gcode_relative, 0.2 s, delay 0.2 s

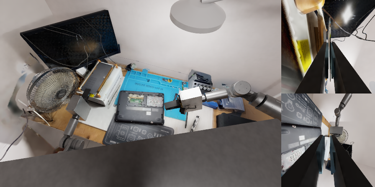R 320 -175 198, 7 93 -37, 3 37 93, 8. L 507 232 126, 94 -34 0, 0 0 100, 3. Base. Head -9 60. Camera 76 -10 781, 49 -7 -87, -15 -99 0

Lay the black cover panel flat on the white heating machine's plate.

T1 G91 G1 X0.0 Y0.0 Z0.0 A0.0 B0.0 C0.0 S0.0
T2 G91 G1 X-0.3 Y-1.0 Z-3.4 A0.0 B0.0 C0.0 S0.0
